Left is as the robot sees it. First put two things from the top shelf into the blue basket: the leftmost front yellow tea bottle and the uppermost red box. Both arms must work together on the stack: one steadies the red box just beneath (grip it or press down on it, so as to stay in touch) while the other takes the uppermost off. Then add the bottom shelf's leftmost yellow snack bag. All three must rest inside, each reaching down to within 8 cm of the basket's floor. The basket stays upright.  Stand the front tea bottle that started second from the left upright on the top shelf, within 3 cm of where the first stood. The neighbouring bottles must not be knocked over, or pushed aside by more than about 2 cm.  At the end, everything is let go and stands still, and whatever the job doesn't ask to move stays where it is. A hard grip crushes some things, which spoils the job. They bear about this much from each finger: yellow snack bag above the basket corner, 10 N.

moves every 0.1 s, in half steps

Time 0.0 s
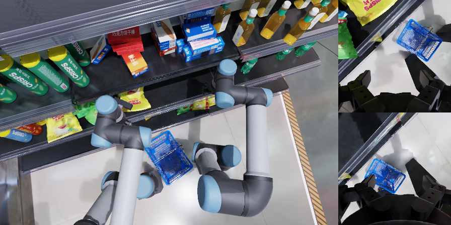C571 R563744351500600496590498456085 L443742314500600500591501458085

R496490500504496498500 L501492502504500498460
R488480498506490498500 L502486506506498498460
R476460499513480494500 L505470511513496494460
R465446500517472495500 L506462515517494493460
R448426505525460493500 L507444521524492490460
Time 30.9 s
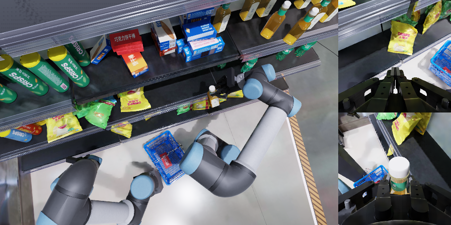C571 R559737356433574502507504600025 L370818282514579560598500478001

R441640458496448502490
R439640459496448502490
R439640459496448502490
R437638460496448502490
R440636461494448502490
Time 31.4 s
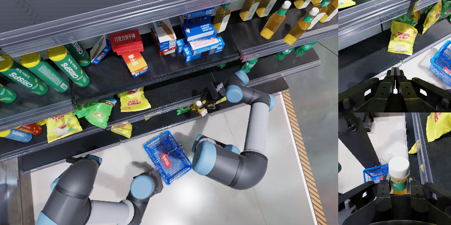C571 R546768348437573475468505594025 L370818282514579560598500478001

R440630462496448500490
R442628466496448500490
R438630466497446497490
R438634466496446495490
R435638460498444494490
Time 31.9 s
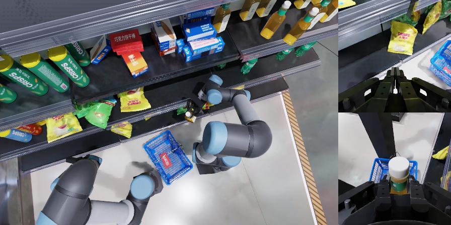C571 R533796341454574451433507574025 L370818282514579560598500478001

R438638457499446494490
R440638452502450495490
R446638449504454494490
R452634444508458494490
R456632443509460496490
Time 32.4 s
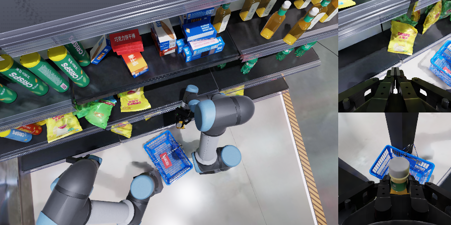C571 R520827332477578442411507545025 L370818282514579560598500478001

R461624440512466497490
R464620441512470497490
R469612444514476496490
R470608445514478496490
R471602447514478496490
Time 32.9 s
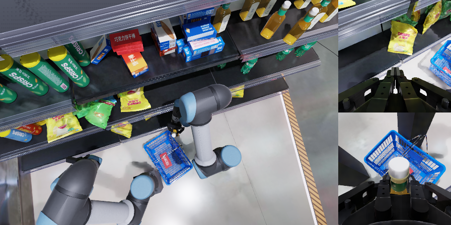C571 R512852322490585449404504526025 L370818282514579560598500478001

R468600446514478498490
R465600448514476498490
R460600452514474498490
R456604458509470496490
R452610464506468498490
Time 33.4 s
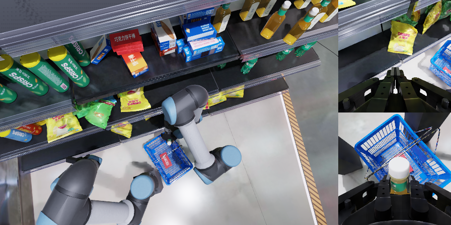C571 R502874313500590457400503507025 L370818282514579560598500478001

R455612471498466496490
R461610475494466496490
R472608481487464495490
R481608482485464496490
R496604480482460494490
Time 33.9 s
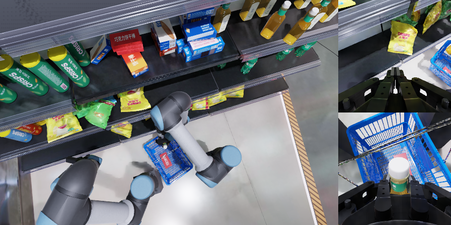C571 R494898309514588454402504479025 L370818282514579560598500478001

R507598475482460494490
R523584466479456492490
R533572460479456492490
R545554453476456489490
R552546449472458486490
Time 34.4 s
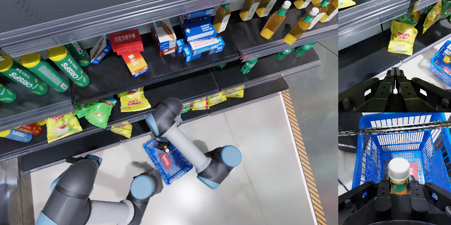C571 R499914302535578448415503448025 L370818282514579560598500478001

R556534452468462481490
R556530459470466480490
R557526465469472478490
R559528466471476478490
R552536474476484480490
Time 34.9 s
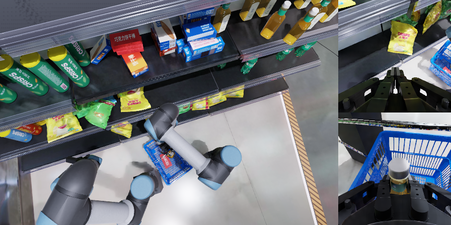C571 R510921294557559443429501430025 L370818282514579560598500478001

R543544477483490486490
R525546487490496491490
R516542491494498496490
R508534494
R508528494
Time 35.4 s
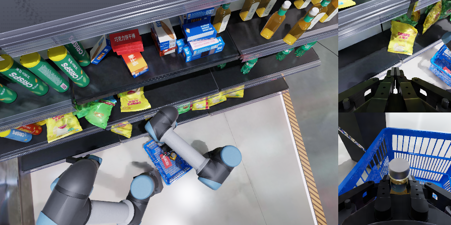C571 R513930293561553441431499428025 L370818282514579560598500478001

R507520495
R508516494
R508508494
R508504494
R507500495
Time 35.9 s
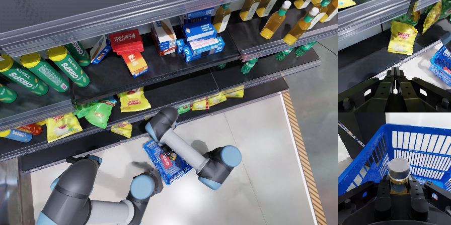C571 R513932293561553441431499428025 L370818282514579560598500478001

R507500495
R508500494
R508500494
R507500495
R505500496
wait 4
R500500500500500500531
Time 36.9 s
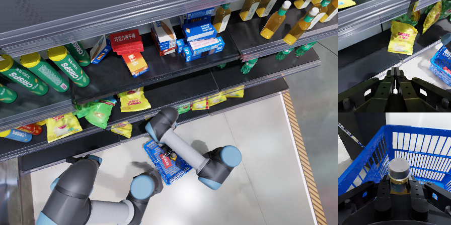C571 R514932292562553441431500427025 L370818282514579560598500478001

R498500501500500500531
R498498501500500500531
R498498501500500500522
R489492509502500499509
R480486519
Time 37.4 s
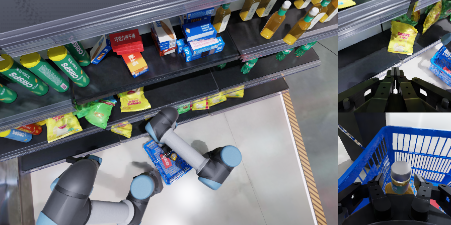C571 R514932292562552441431500427056 L370818282514579560598500478001

R467476525503500503500
R461472525505500507500
R445466513514504513500
R436462497523506518500
R425464488529520522500
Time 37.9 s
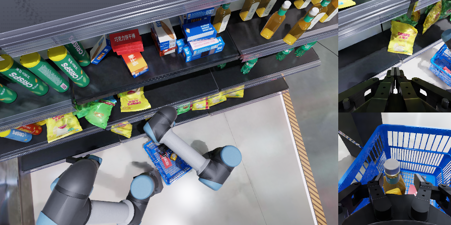C571 R506926294558559444430501429056 L370818282514579560598500478001

R424468489529530522500
R424472495527546521500
R426474501523550518500
R428474509519558514500
R430476515517560510500
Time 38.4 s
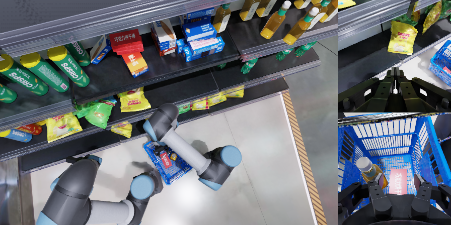C571 R490920293527577443409502459056 L370818282514579560598500478001

R430476519514564507500
R431476523513564505500
R429476528509566505500
R431474532508568503500
R429476537505568502500
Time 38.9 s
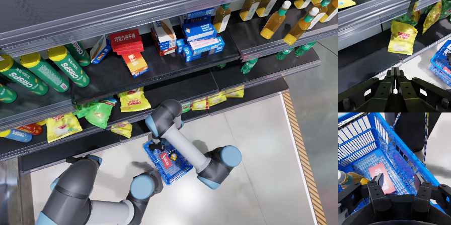C571 R476915297496582443400501509056 L370818282514579560598500478001

R430476541504568500500
R427476544503568501500
R429478543501568502500
R430480545501568502500
R431482547501568502500
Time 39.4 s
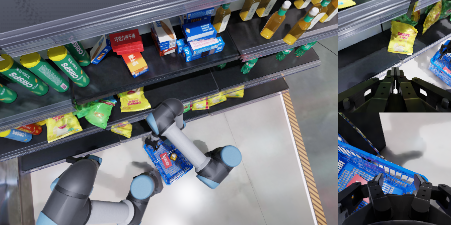C571 R460911306468583455419500558056 L370818282514579560598500478001

R430482550501568502500
R428482550500568504500
R427482553500568504500
R428482555498568505500
R427482557497566503500
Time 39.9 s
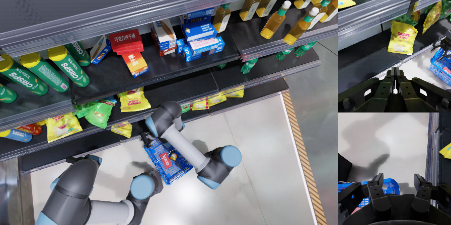C571 R445907317448582477460500591056 L370818282514579560598500478001

R427482557498566505500
R425484558500564504500
R429484557500564504500
R439486550500554504500
R447488544500546504500
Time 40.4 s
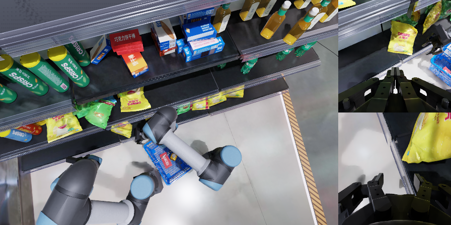C571 R430904329441581503506500600056 L370818282514579560598500478001

R463492531502530504500
R473494523501520502500
R487494510501508502500
R492496506
R496496502
